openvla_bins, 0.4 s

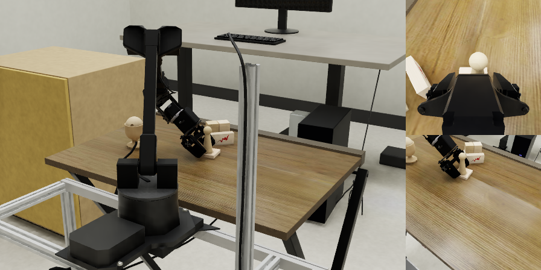R 4 28 1203, 69 73 -4, -38 32 -87, 52. Camera 449, 0 -94 -33

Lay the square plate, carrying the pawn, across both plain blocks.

129 128 128 128 128 129 165
